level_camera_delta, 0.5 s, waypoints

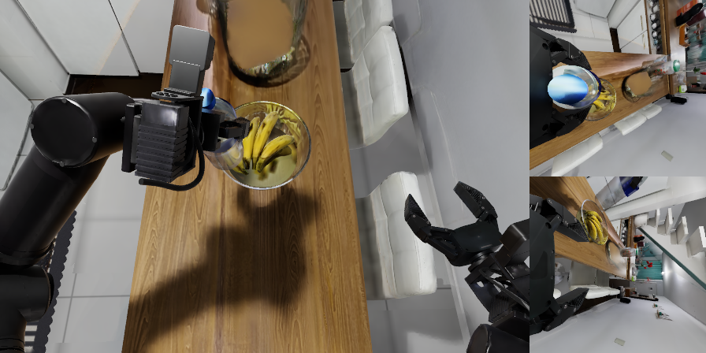R 352 617 255, -25 29 92, 97 1 26, 103. L -65 540 349, 15 78 61, 98 -2 -22, 84. Camera 859, 4 92 40, 100 -4 0

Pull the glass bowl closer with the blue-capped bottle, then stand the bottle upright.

L387521553476491506460
